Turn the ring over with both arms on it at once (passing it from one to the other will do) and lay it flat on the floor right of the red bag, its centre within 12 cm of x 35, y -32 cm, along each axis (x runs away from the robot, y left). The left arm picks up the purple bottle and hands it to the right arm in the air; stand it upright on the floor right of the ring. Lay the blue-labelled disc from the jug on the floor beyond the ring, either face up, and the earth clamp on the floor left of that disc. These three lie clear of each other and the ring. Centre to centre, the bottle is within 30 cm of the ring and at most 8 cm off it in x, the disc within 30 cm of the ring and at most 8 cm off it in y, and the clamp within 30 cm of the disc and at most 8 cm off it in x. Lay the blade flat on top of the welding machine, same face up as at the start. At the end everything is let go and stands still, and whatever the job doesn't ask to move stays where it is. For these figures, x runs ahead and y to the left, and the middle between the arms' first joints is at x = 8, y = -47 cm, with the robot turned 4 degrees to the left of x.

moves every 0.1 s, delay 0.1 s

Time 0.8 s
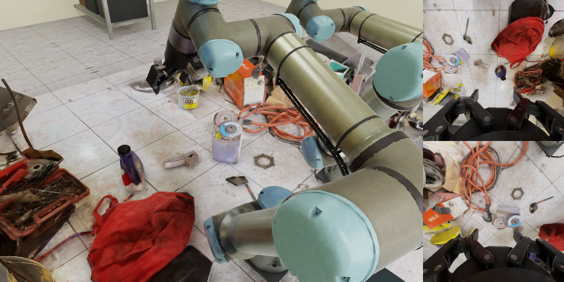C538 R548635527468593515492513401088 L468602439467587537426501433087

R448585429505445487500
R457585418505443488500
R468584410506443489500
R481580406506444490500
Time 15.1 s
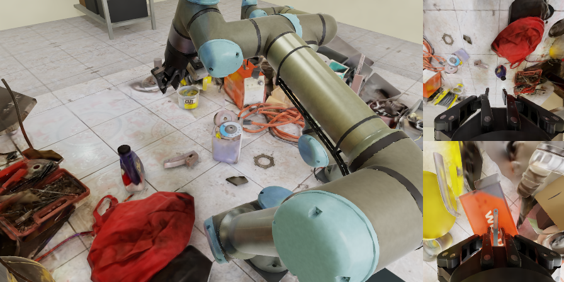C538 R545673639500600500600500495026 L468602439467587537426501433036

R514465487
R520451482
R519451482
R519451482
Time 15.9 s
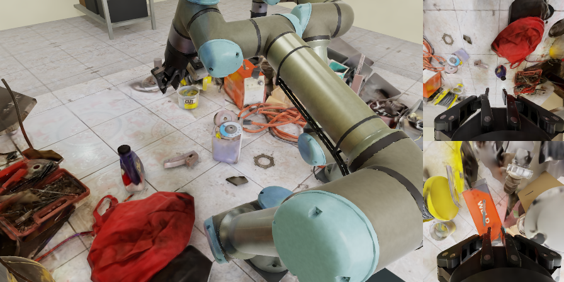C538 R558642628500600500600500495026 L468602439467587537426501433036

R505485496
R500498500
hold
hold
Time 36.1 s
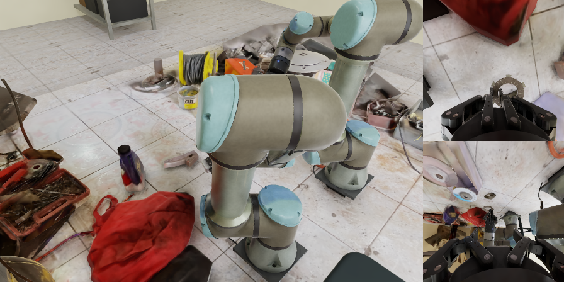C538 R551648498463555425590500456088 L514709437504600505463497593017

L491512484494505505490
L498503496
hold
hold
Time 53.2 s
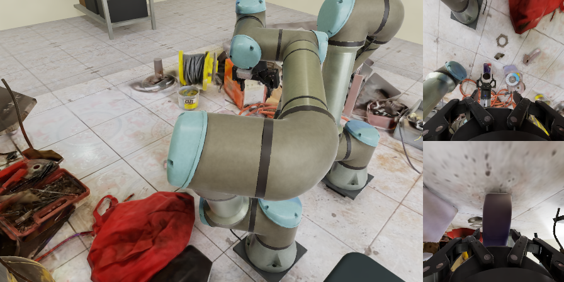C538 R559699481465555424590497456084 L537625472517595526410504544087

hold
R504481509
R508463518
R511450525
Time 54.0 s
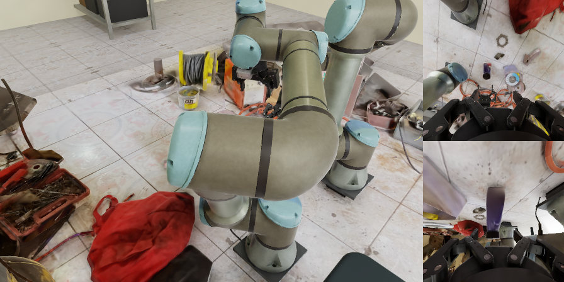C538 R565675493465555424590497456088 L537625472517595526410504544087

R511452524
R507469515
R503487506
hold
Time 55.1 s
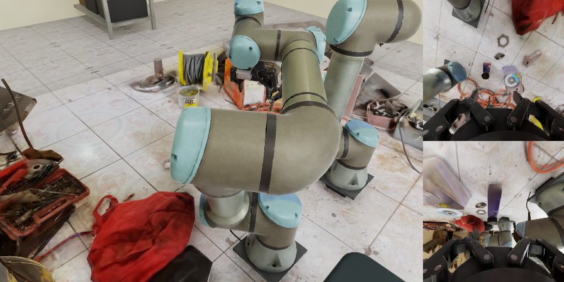C538 R567663499465555424590497456088 L534628475515596525406506534087

L477523525495476497500
L472528528493471497500
L466533529493468497500
L461538529493465497500
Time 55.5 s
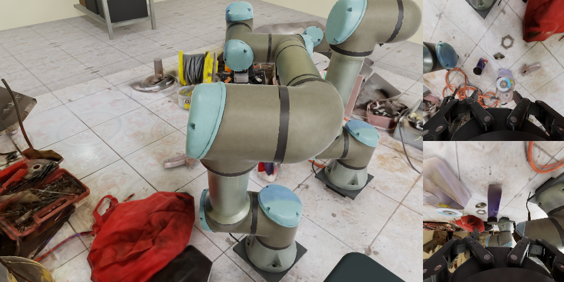C538 R567663499465555424590497456088 L524638485511597522401511499087

L457542527493463497500
L453547525493461496500
L449551522493460496500
L446554518493459497500
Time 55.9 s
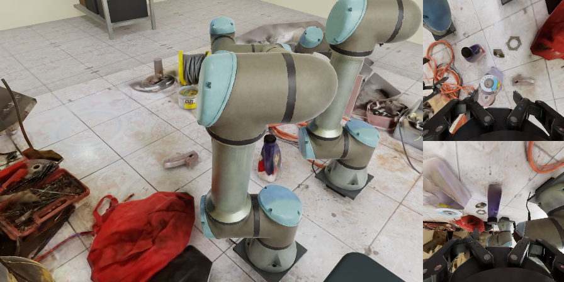C538 R567663499465555424590497456088 L507655494506598517413514452087

L445556513493459497500
L445558508493459498500
L445558502494460498500
L446558498494461498500
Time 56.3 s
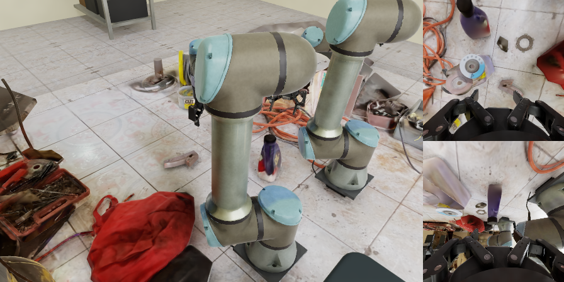C538 R567663499465555424590497456088 L490673497502599511444511418087

L449556493495463498500
L453554490495465499500
L458550488495468499500
L463546487496472499500
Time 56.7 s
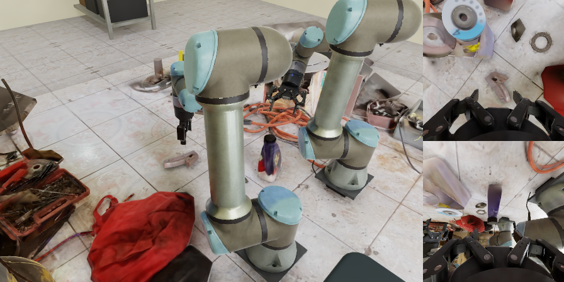C538 R567663499465555424590497456088 L470696494500600504493504400087

L469539487497477500500
L476532487497481500500
L483524489497486500500
L489514494499491500500
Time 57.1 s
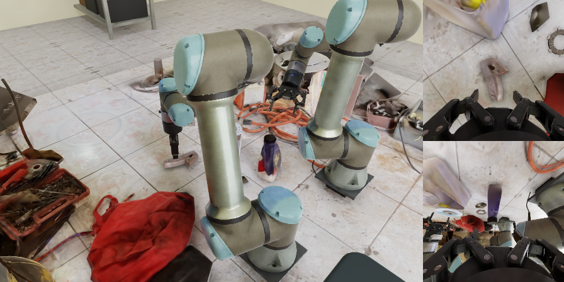C538 R567663499465555424590497456088 L460708489500600500519500402087

L495506498500496500500
L498502500
hold
hold
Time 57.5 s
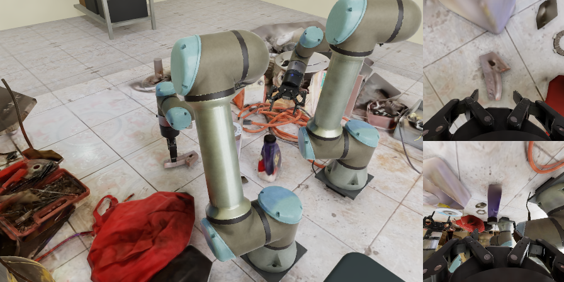C538 R567663499465555424590497456088 L459710489500600500523500403087

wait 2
L500513500
L501536500500502500500
L501545499
L501529499
L501508499
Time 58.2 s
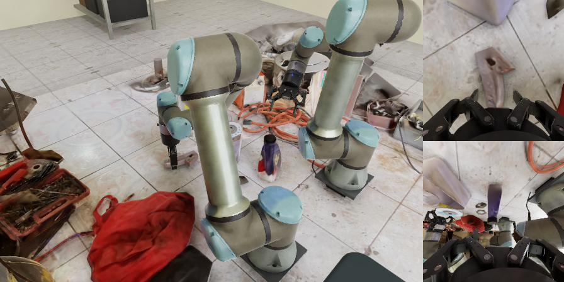C538 R567663499465555424590497456088 L459722489500600500521500402087

hold
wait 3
L500498501500500500492
L500497501500500500492
L500496500500500500486
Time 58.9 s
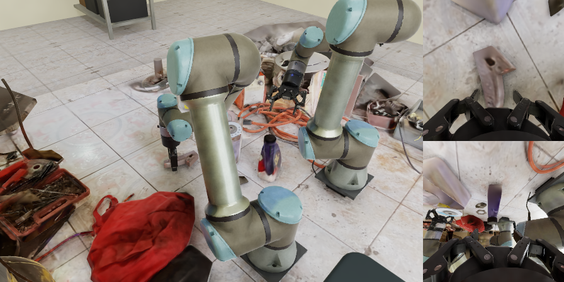C538 R567663499465555424590497456088 L459721488500600500521500402079

L500496500500500500493
L500497500500500500486
L500497500500500500492
L500497501500500500486
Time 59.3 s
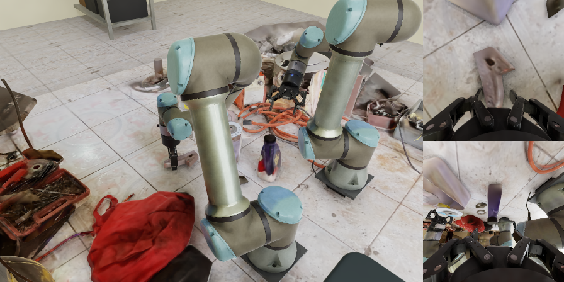C538 R567663499465555424590497456088 L459720488500600500521500402065

L500497501500500500493
L500497501500500500487
L500497501500500500489
L500497501500500500467
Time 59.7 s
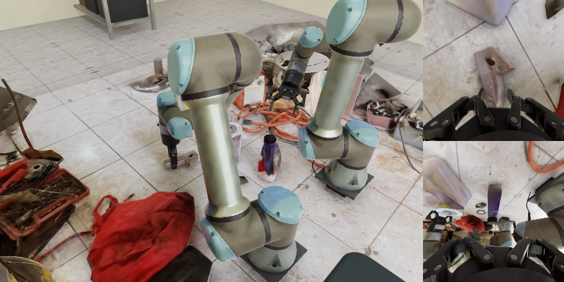C538 R567663499465555424590497456088 L459719488500600500521500402062

L500496501500500501467
L500476501500500501460
L500456500500500500460
L499463501500500500460
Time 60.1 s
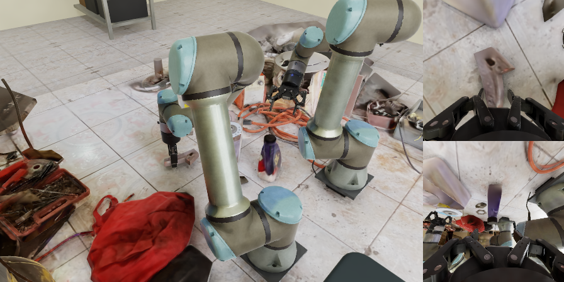C538 R567663499465555424590497456088 L459712488500600499521499402062

L499484501
hold
hold
hold
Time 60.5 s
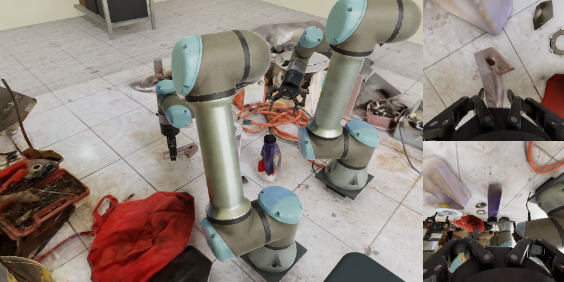C538 R567663499465555424590497456088 L459708488500600500521500402062

L484503487
L451509456
L424515425500498500490
L432514427
L465508459
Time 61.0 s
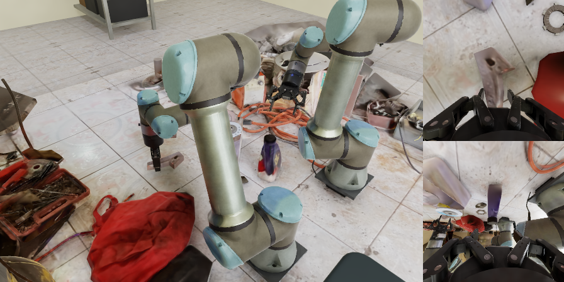C538 R567663499465555424590497456088 L438712468500600500523500403062

L492502488
L501501499
hold
hold
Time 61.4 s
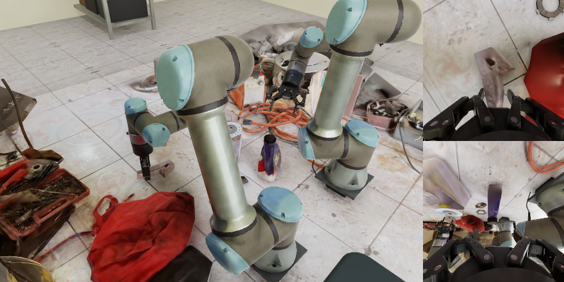C538 R567663499465555424590497456088 L436712465500600500523500403062

hold
L500507500
L500521500
L500527500
L500518500
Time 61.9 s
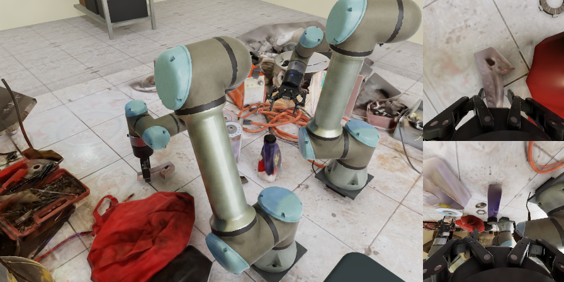C538 R567663499465555424590497456088 L436718465500600500523500403062

L500505500
hold
hold
hold
L500500500500500500518
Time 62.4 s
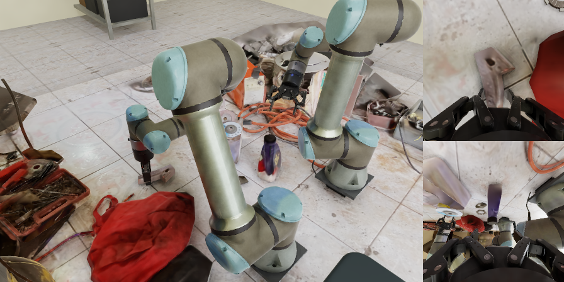C538 R567663499465555424590497456088 L436719465500600500523500403062

L500499500500500500518
L500499500500500500518
L500499500500500500513
L493482494
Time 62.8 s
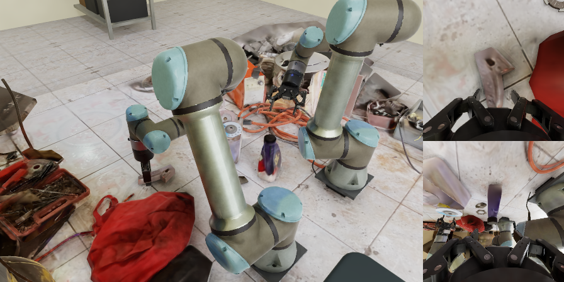C538 R567663499465555424590497456088 L436719465500600500523500403080

L485464488
L479450483501500500507
L479451484500500500507
L479451484500500500507
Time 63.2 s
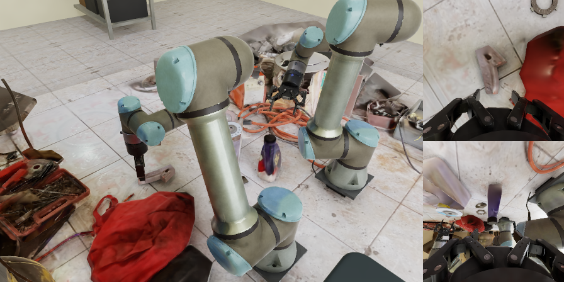C538 R567663499465555424590497456088 L430705460500600500522500403087

L479451484
L479451483
L480451483
L479451483
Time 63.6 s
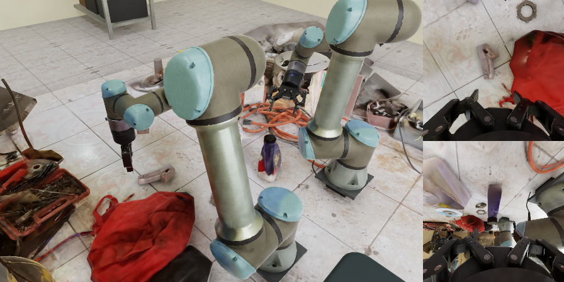C538 R567663499465555424590497456088 L423687454500600500522500403087

L479451483
L486469490
L494487495
hold
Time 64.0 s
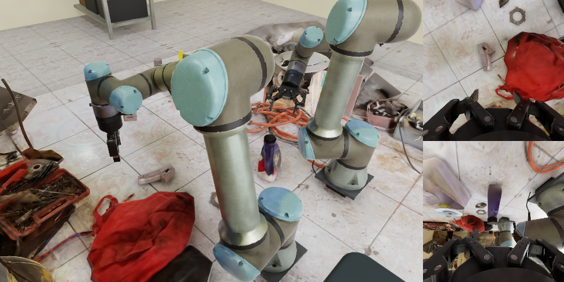C538 R567663499465555424590497456088 L417674450500600500522500403087

hold
R499502500501498500500
R497508501505494498500
R494517503511488497500
R490525506517482496500
R484529509521477496500
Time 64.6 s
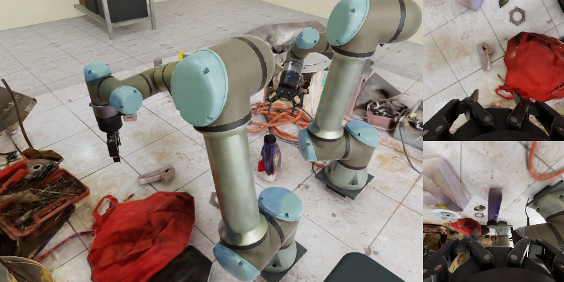C538 R566668499477565428595499468088 L417674450500600500522500403087

R476530512525474496500
R467528515528472497500
R457524516530472499500
R448517514530472501500
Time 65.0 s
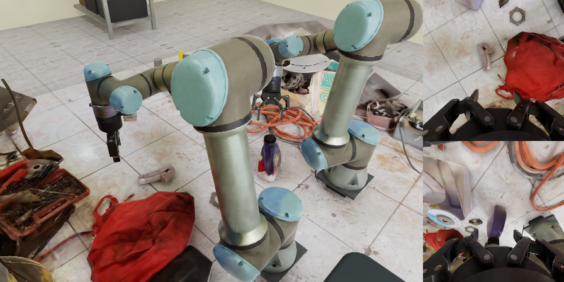C538 R554678504501587451600500503088 L417674450500600500522500403087

R441509510529474504500
R438502504527476506500
R441497499524480507500
R447494494520484507500
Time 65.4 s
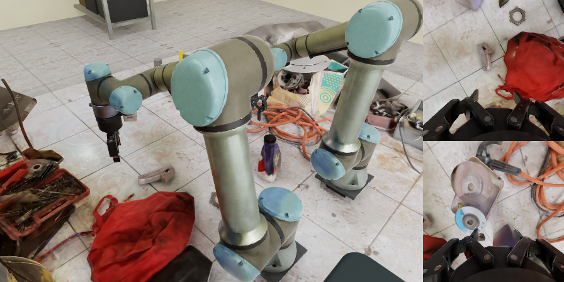C538 R533680506505599485594500533088 L417674450500600500522500403087

R458493493515488506500
R473495494509493504500
R488498498504497502500
R496500500
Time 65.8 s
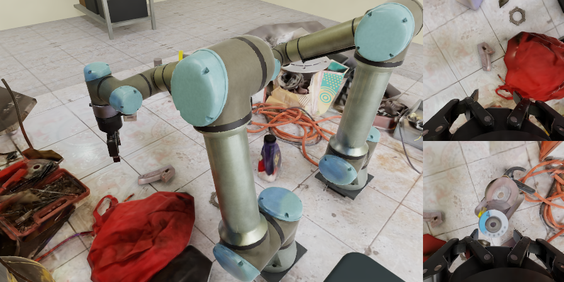C538 R521678504500600500590500544088 L417674450500600500522500403087

hold
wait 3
R499514500
R498540499
R499551497
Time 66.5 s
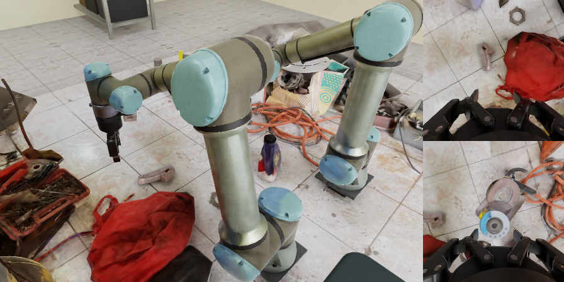C538 R521683504500600500590500544088 L417674450500600500522500403087

R500533497
R500510499
hold
hold
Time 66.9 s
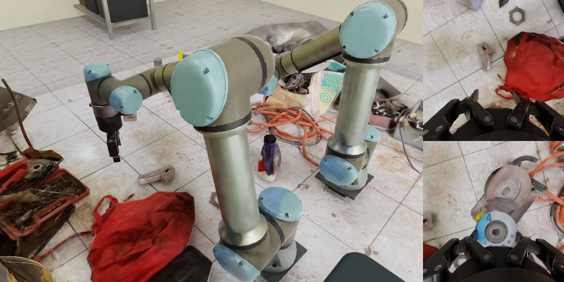C538 R521692504500600500590500544088 L417674450500600500522500403087

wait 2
R500499500500500500492
R500498500500500500493
R500497499500500500486
R500496499500500500493
R500497499500500500483
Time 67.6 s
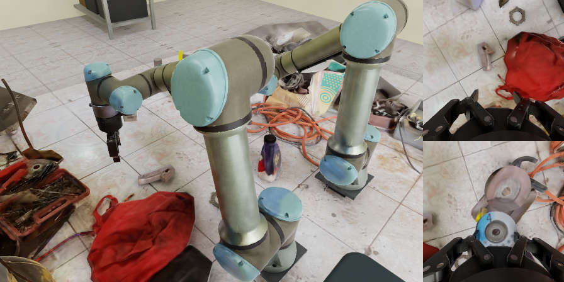C538 R521691504500600500590500544076 L417674450500600500522500403087

R501498500500500500487
R501498500500500500465
R501498500500500500465
R498484498500500500460
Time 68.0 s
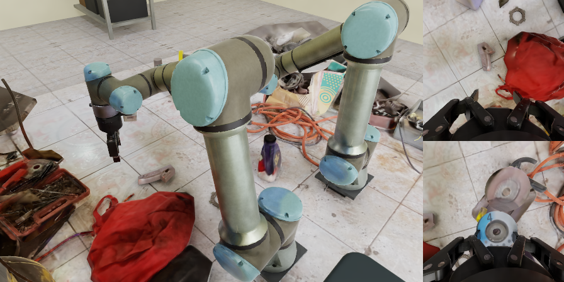C538 R521690504500600500590500544075 L417674450500600500522500403087

R495470497500500500460
R489460494500500500460
R485462492
R482463490
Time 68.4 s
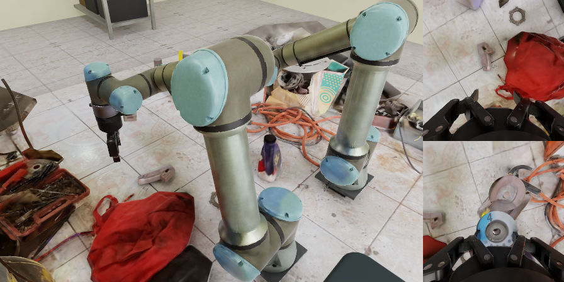C538 R517678502500600500590500544075 L417674450500600500522500403087

R482463490
R489477493
R495490497
hold
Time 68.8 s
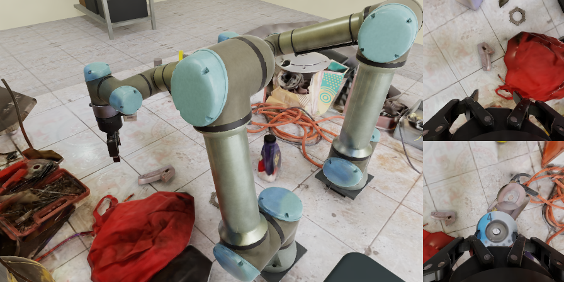C538 R513669500500600500590500544075 L417674450500600500522500403087

hold
R496503498500497500490
R485511494500488500490
R469522489500477500490
R455533482500467500490
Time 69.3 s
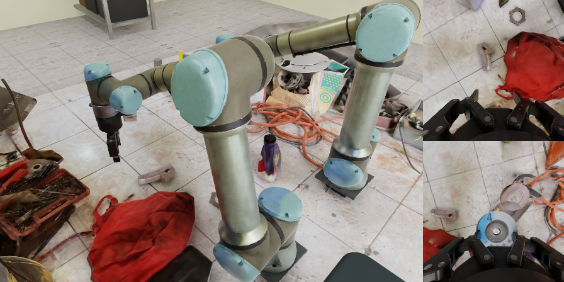C538 R509671498500600500586500551075 L417674450500600500522500403087

R449540476500462500490
R449545470500461500490
R454544469500464500490
R463538472500470500490
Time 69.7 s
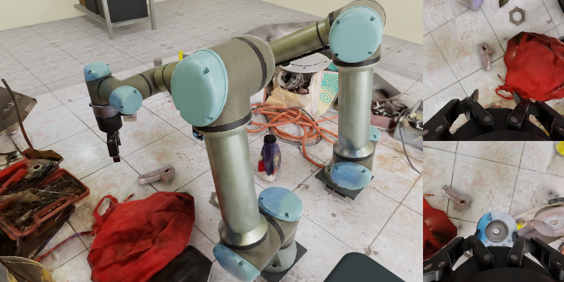C538 R490688487500600500549500587075 L417674450500600500522500403087

R477525481500480500490
R490512491500491500490
R497503498
hold
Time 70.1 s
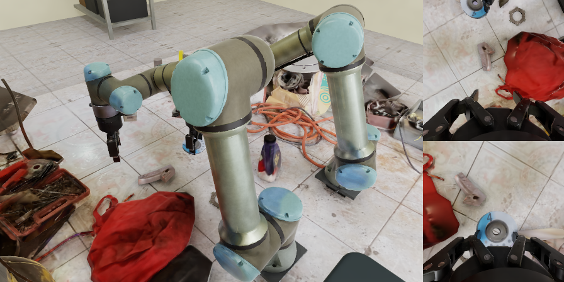C538 R484694483500600500533500594075 L417674450500600500522500403087

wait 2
R498516501
R497549501
R500577500
R503571499
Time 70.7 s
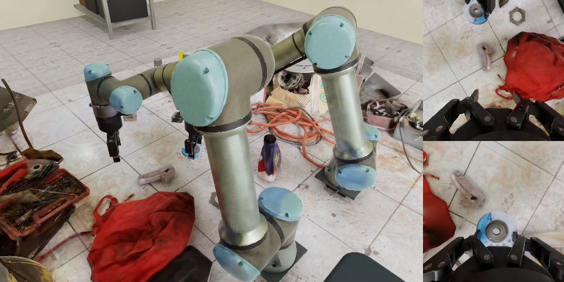C538 R483709483500600500533500594075 L417674450500600500522500403087

R503538499
R501511499
hold
hold
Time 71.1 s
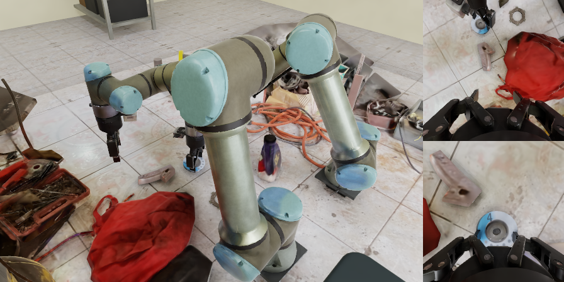C538 R484718483500600500533500595075 L417674450500600500522500403087

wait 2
R501500500500500500514
R501500500500500500513
R500499500500500500513
R500499501500500500508
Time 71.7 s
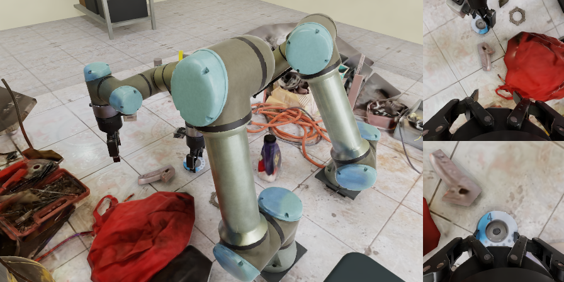C538 R484718483500600500533500595088 L417674450500600500522500403087

R500476501
R500453500
R500435500
R500437500
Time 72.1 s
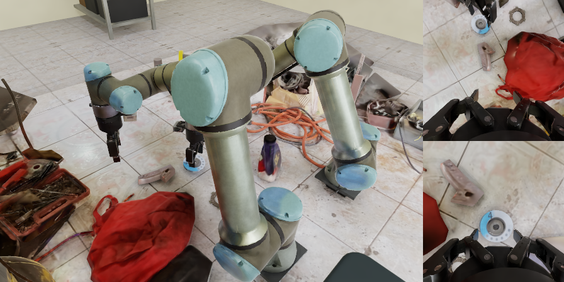C538 R484705483500600500533500595088 L417674450500600500522500403087

R500437500
R499437500
R500436500
R500437500
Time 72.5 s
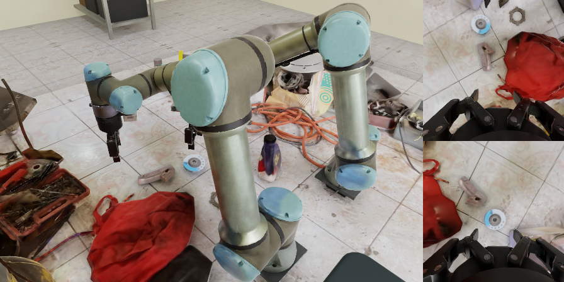C538 R484682483500600500533500595088 L417674450500600500522500403087

R500460500
R500483500
hold
hold
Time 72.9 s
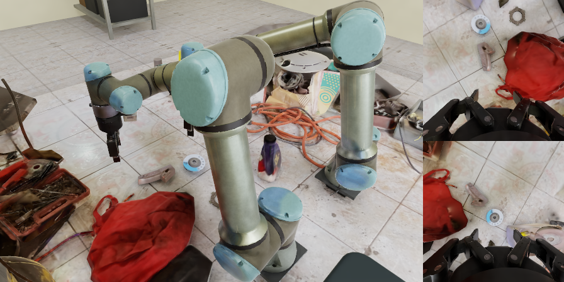C538 R484672483500600500533500595088 L417674450500600500522500403087

hold
hold
hold
hold
